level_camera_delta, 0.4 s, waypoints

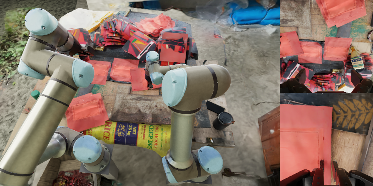R 83 938 691, 0 100 1, 16 1 -99, 18. L -270 520 571, 3 86 51, -100 0 5, 88. Camera 955, 1 83 56, 100 -2 0

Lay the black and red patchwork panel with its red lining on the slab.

R500490498500502500482
